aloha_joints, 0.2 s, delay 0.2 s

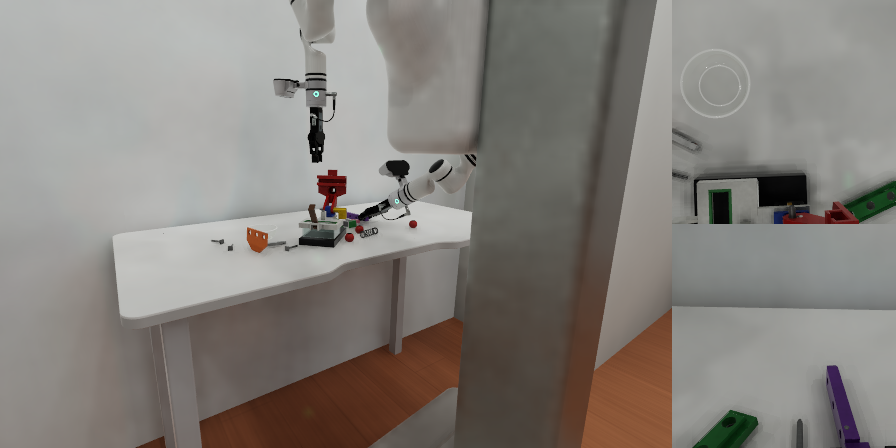R joints -1 127 -119 -55 71 -19 -50, 420 -178 18, 86 6 -50, 7 -100 -1, 29. L joints -99 -107 -68 -21 -66 90 104, 414 18 217, 2 -2 -100, 62 -78 3, 28. Camera -428 576 273, 78 -58 -24, -60 -80 0
[-1.726, -1.865, -1.194, -0.368, -1.155, 1.563, 1.818, 0.45, -0.011, 2.210, -2.080, -0.963, 1.236, -0.340, -0.880, 0.47]

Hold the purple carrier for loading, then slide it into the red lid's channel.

[-1.726, -1.865, -1.194, -0.368, -1.155, 1.563, 1.818, 0.44, 0.047, 2.187, -2.140, -0.922, 1.326, -0.390, -0.887, 0.33]
